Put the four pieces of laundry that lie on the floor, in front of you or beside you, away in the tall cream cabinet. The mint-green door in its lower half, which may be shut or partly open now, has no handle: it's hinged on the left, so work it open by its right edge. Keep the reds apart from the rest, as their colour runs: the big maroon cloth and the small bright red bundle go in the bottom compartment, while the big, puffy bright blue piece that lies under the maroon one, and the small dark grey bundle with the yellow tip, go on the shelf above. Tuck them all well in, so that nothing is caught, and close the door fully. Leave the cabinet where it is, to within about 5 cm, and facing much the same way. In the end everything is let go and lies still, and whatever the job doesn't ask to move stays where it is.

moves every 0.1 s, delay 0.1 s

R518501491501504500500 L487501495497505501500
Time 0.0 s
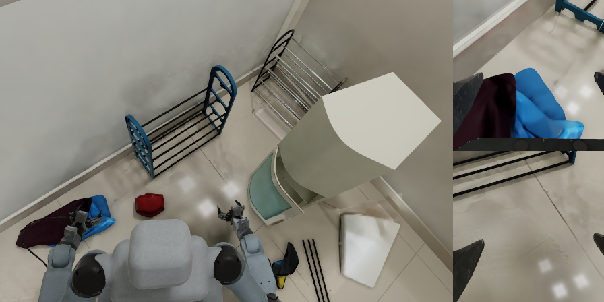C566 R577895333471558576594501535102e608806198 L411897322514559580598504480102e410813182

R536503482502507500500 L473502490495511502500
R553508472502510500500 L455503485493514505500
R560508470503511500500 L451505482491516505500
R564509467502512500500 L448505482491516505500
R563508467502512499500 L448505482491516506500
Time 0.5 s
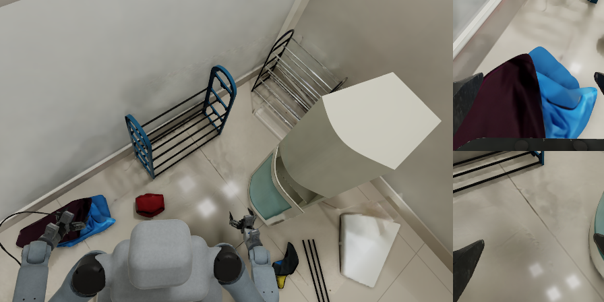C566 R597896323481553583598501521102e603801190 L397898317529568568590505457102e394804188

R563507468503512499500 L449506481490516506500
R563508468503512500500 L449505482491516505500
R563509467502512500500 L449507482492516505500
R563508467502512500500 L449510482491515506500
R562508476502510499500 L451514484492514506500
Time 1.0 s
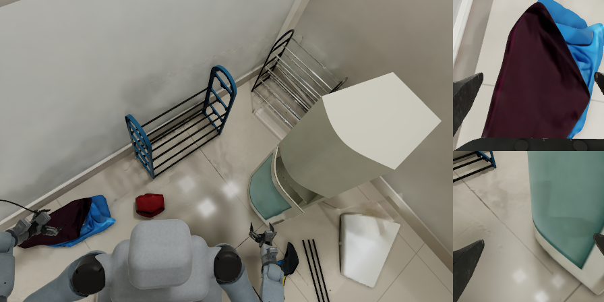C566 R628899308499548588600501501102e598800186 L374900308540579546572503431102e376794204

R562509486502509499500 L454516484493513505500
R552508509501505499500 L458521483493511505500
R542509526 L462524485495510506500
R518504538 L472521488496508505500
R500502537 L479515491497505503500
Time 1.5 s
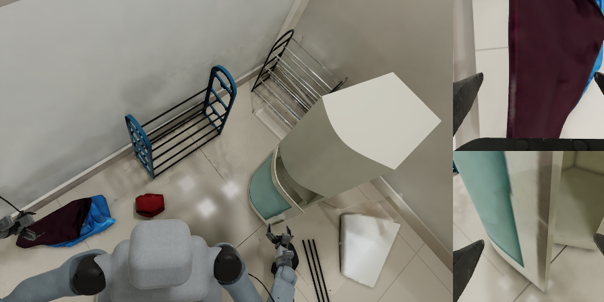C566 R652903309508546588600500491102e602806192 L354909301541587528554502416102e367791222

R478503528 L488507497499503501500
R467500522 L494503499
R456502507
R453501498 L500501498
R449502494 L500501498
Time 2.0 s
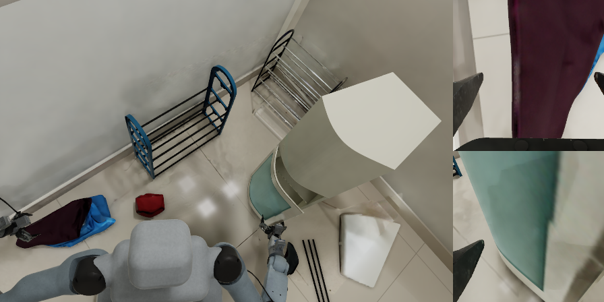C566 R641904319509546588600499490102e600810194 L350912300540588525551501414102e366793226

R448501495 L500501498
R443502497
R440503499
R435504504
R433504507500498502500
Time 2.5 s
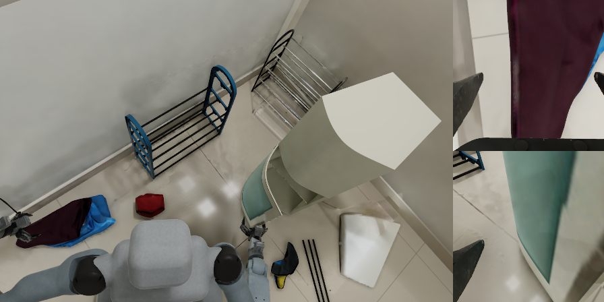C566 R614906317509546588600499490102e590810187 L350912300541588525551501414102e366793226

R432502513500496502500
R434500517500494501500
R435498523501493501500e502513510
R438496526501492501500e507515514
R440495531501490501500
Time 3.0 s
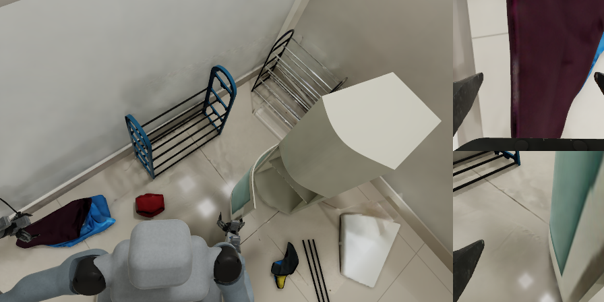C566 R582908324501547588600500499102e585816188 L350912300541588525551501414102e366793226

R442494535501490501500
R447493542501491500500
R450492545501491500500
R457491547501492501500e505530536
R463493546501493501500e505529538
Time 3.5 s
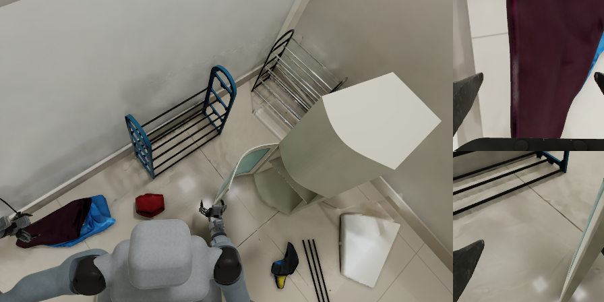C566 R556906343487547587599500515102e586829200 L350912300541588525551501414102e366793226

R474495536501495500500
R481498526500497500500
R490500512
R496499504
hold
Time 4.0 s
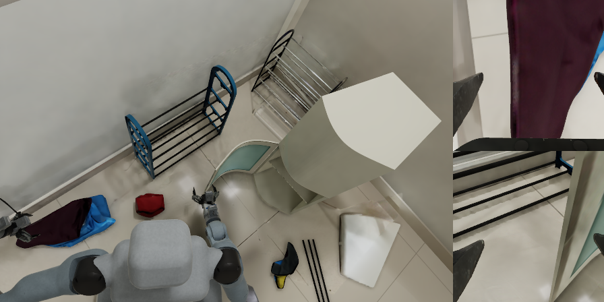C566 R546904357481546587598500521102e587838211 L350912300541588525551501414102e366793226

hold
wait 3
R501502482499496500500
R504503465498493499500
R496507453496487497500
R483506450495480497500
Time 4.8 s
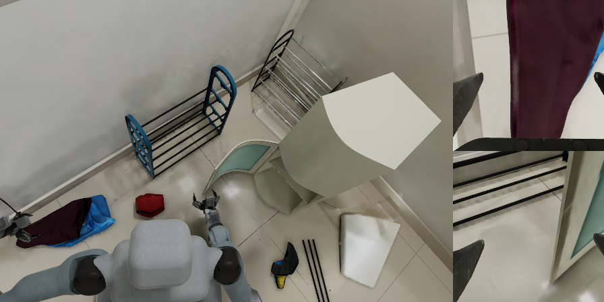C566 R546906348475549583596500529102e592833209 L350912300541588525551501414102e366793226

R463508464493474496500
R448510480492471494500
R439506493494471494495
R438507495494473494495
R437510496494476493484
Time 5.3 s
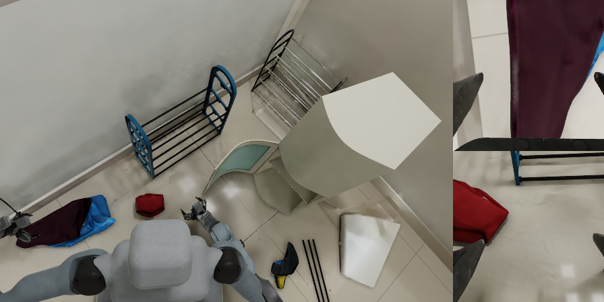C566 R523912333446563556572499570100e605830219 L350912300541588525551501414102e366793226

R438512498494478493486
R437514500494481493471
R439515503495484492478
R442514503496487492469
R447513503497489492479
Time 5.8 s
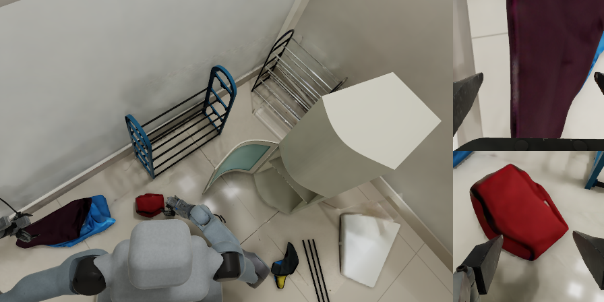C566 R493919332442576528544500590065e597844245 L350912300541588525551501414102e366793226

R460511502497491494479
R470508502498493496488
R487506502499497497493
R495502500e479508486
R502501501
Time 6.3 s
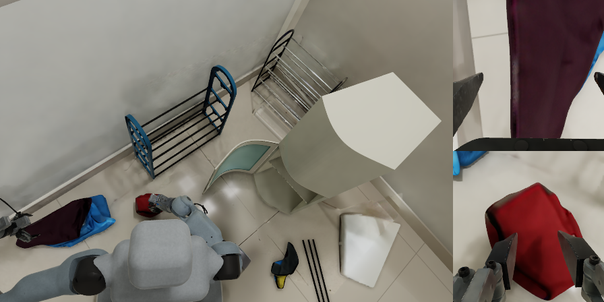C566 R476923333445582518532500595041e580853254 L350912300541588525551501414102e366793226

R502500502
hold
Re503499503
Re504499503
R502498501 L503509501
R502498501 L506520502499499501500
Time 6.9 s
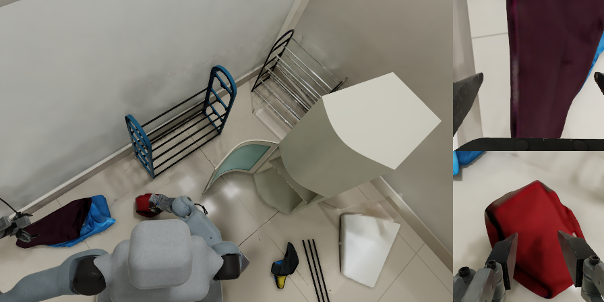C566 R477923333445582518532501595041e579853253 L350913300540588525551501414102e367794226

R500509504500495500500 L509530505
R498519506500490500500 L509531507
R501518506500492500500 L506523507
R501520504499492500500 L503516507
R499522503499491500500 L501514506
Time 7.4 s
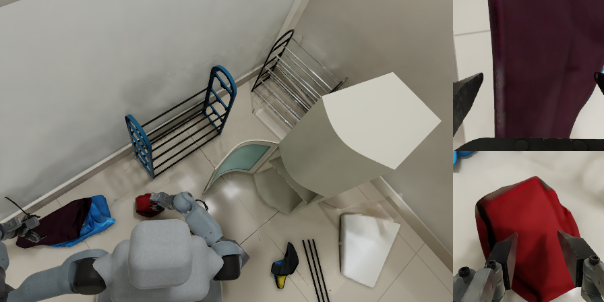C566 R476928335443581512522501597041e579853259 L354926300540589524551500414102e370805228

R500523506500492499500 L503514505
R499520503500494499500 L502512504
R498514501500496499500 L501508504
R498512500 L501507504
R497511500 L501506504
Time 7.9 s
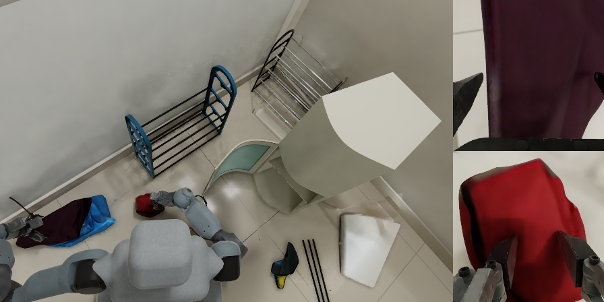C566 R476937337442581506512501599041e577853266 L356932302540589524552500414102e372810230

R498512500 L502507504
R499511500 L501507503
R501509500 L501505502
R502507499 L501502501
R504505499500500499460 L500500501500499500489
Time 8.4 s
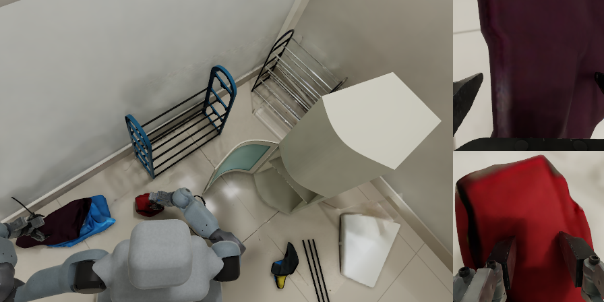C566 R474939337441581506512501599041e575854267 L356935302540588524552501414102e373813231

R504504498500500499460 L500500501500499500489
R505504498499500499470 L499498501500499500460
R504504498499500499489 L498496501501499500460
R504504498499500499491 L497496503501499501460
R504504498500500499491e504498504 L499499502501500501460
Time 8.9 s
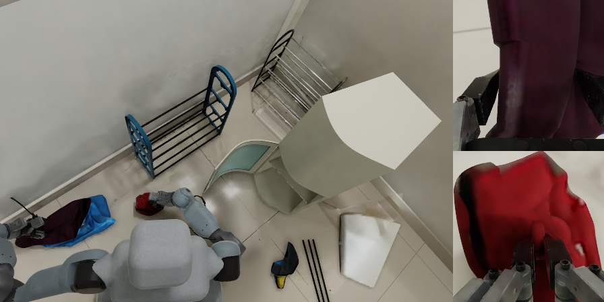C566 R474939337441581506512501599010e575854267 L356934302540588525552500415068e373812231

R504504499500500499491e504498504 L500500501500500500460
R503504499 L499500501500500500460
R500500500 L500500500500500500460
hold
hold
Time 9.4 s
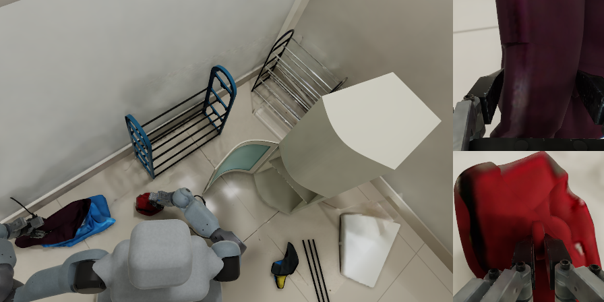C566 R474940337442581506512501599010e576853268 L356934302539588525552501415065e373812231

hold
hold
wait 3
R499481500500500503491
R499462500501500505491
R504442501502502507491
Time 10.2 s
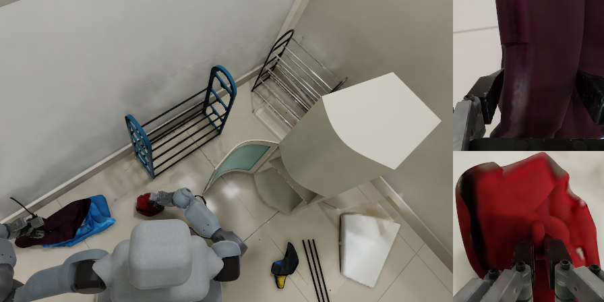C566 R475937336441581506512502599010e579852266 L356934302539588525552501415064e373812231

R509432500502503509491
R531448495503508509491
R548465491504512508491
R560482484502514506491 L514500501
R560485486503514506491 L527500502
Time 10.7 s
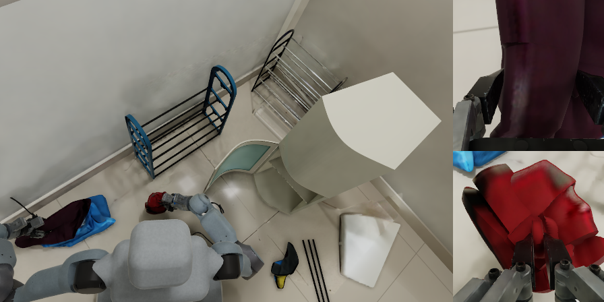C566 R488917333434574515523501597010e593847252 L356934302539588525552501415064e373812231

R563489487503515505491 L541500502
R563491487502516505491 L545500502
R564492489503518504491 L545500502
R566494491503519503491 L544499503
R566495492503521503491 L544499503500500498490
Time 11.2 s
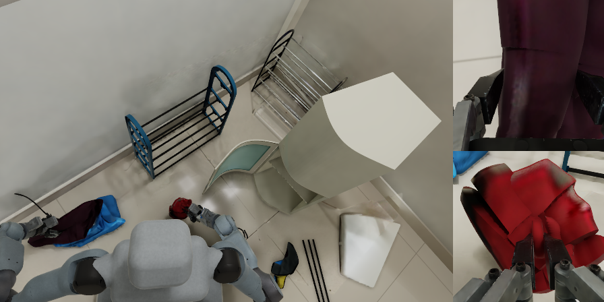C566 R524912325436567538552500586010e606829220 L372934303538589525553501415064e373808223

R568495495503524503491 L544499503
R567496495502525502491 L544499503
R569498496503526502491 L544499503
R570497499503526502491 L544499503
R570500498502526501491 L544499503
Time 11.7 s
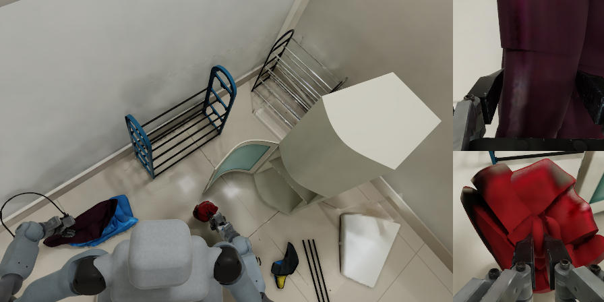C566 R557911321456562565583500556010e600816198 L392934304538589525554501416064e374808219

R570497502503526500491 L544499503501500499490
R570498503503527501491 L544499502
R571497507502527500491 L545499501
R570497510502527500491e483509497 L544499502
R569496514502526500491e488513503 L545499503
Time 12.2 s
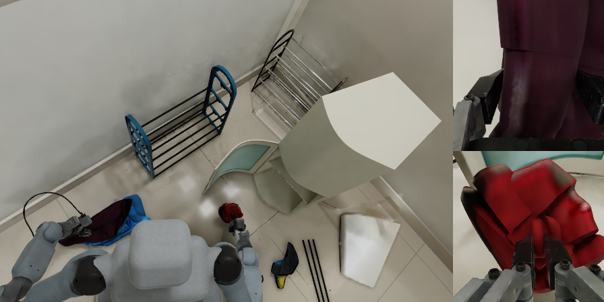C566 R592912321490560579599501512010e587816189 L410934305538589526554501416064e377811216

R568497514501525499491 L545498503
R569496515501526499491 L544498503500500498490
R569495515502527500491 L544498503
R569495516502526500491e498524521 L542498504
R568496516502526499491e504524526 L542498504
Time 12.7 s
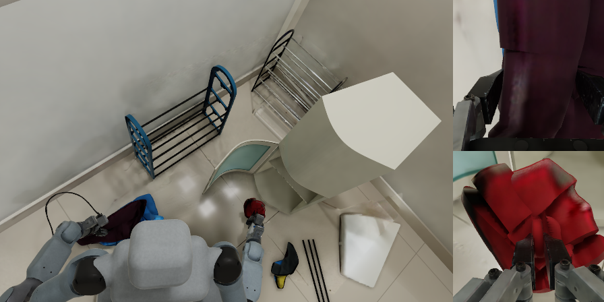C566 R623912326523561576596500470010e580825193 L428935306538589525555501416064e381816214

R567498520502523498491 L536498504
R564501523503522499491 L532498504501500499490
R563504531503519499491 L519498503
R559507537503516498491e514527556 L510498502
R555509539504512498491e517521558 L502498502
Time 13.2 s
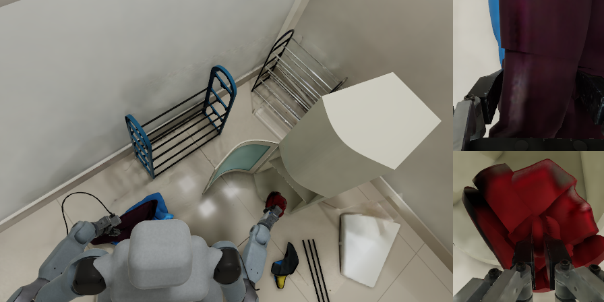C566 R658915337554558560575499433010e583840214 L443935306538589526555500416064e386822214

R550513539503510498491 L501498502
R544516535502507498491 L501498502
R540515533503504498491 L501499502
R538516529502502499491 L501499502
R536517528502502499491 L501499502
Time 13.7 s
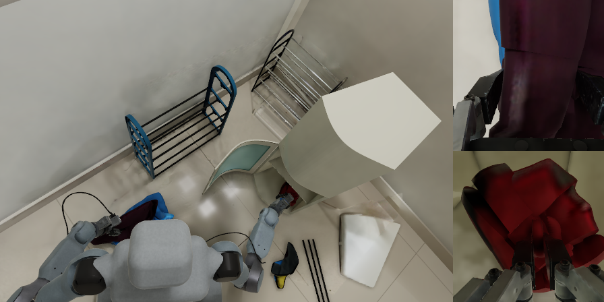C566 R679920354563553556566500425010e590847238 L443935306538589526555500416064e386822214

R534514527
R531515524501501499491
R525512518
R518512512501502500491
R508509505
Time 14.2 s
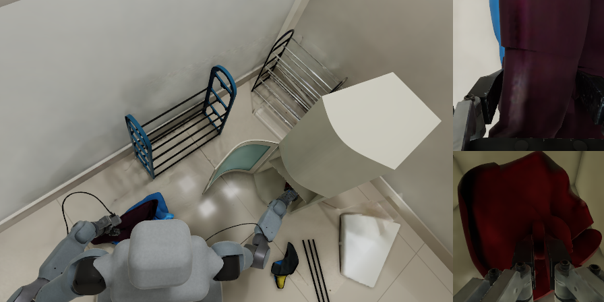C566 R697926367565550557566500424010e598844263 L443934307539589526555501416064e386822214

R501506500
R499503499
R498502500
R498502500
R498501501
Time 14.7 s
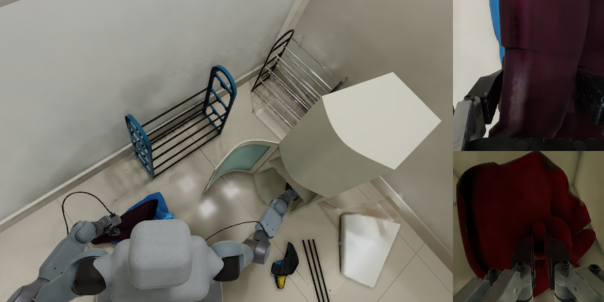C566 R698928368566550556565500424010e598843267 L443934307539589526555501416064e386822214

R498501501
R498501500
R499501500
hold
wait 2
R500500500500500500530 L500500500500500500538
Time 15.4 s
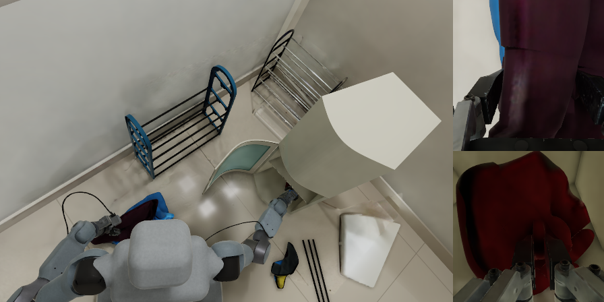C566 R698928368566550556565501424010e598844267 L443934307539589526555501416064e386822214

R500501500500500500530 L500500500500500500538
R500500500500500500525 L499501499500500500533
R502497501500500499508 L498502498500499500515
R502497502 L497502498
R502497501 L498501499
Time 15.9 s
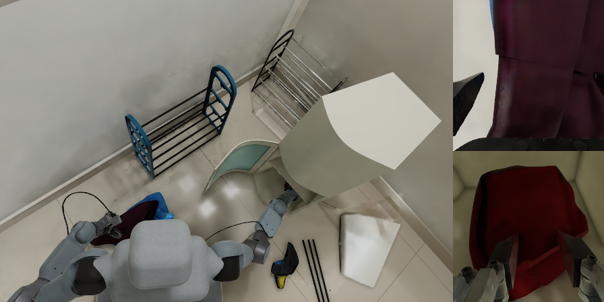C566 R697929368566551556565501424038e598844267 L444934307539588527555501417100e386822214

R501498500
hold
hold
hold
R488491489 L496483497
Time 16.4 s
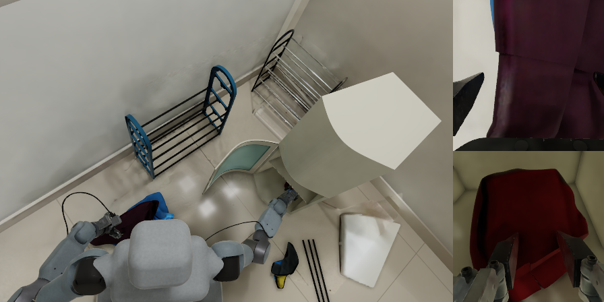C566 R698929368566550556565500424038e597844265 L444934307539588527555501417100e385821213

R475482477 L493466495
R458481467 L485452492
R451479465 L480447488502500498500
R447481462501498501500 L464461481504499496500
R448482461 L452477476506497494500
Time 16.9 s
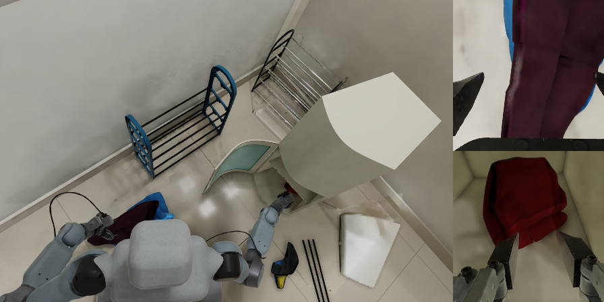C566 R681922353566551555564499424038e590847241 L436915303541586529556501417100e379806207

R452484457499497502500 L441493470505495494500
R454488454497496504500 L438500470505495493500
R464491446495496505500 L436503470505495493500
R469495443494495507500e500465443 L435503470505494493500
R486501437494495507513e509459448 L440502472505494494500
